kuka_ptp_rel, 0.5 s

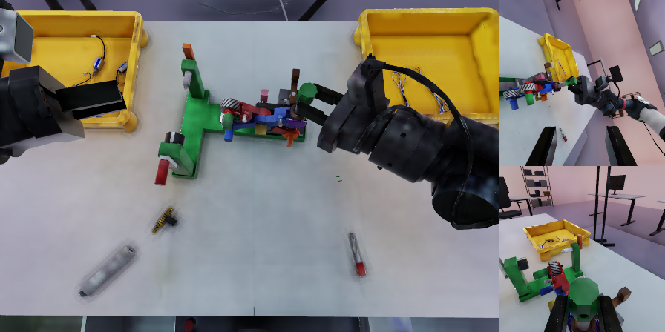R joints -44 -71 67 -109 -69 -21 -105, 375 -90 210, 57 79 -21, 81 -59 -1, 26. L joints 3 71 3 -123 143 37 112, 309 158 323, 37 -90 -22, -31 -34 89, 45. Camera 143 3 602, 29 0 -96, 1 -100 0

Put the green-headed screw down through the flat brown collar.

R: PTP_REL {A1 -0.31, A2 0.61, A3 0.68, A4 1.05, A5 0.79, A6 -0.52, A7 0.67}
R: GRIP(0.0)
L: GRIP(45.4)
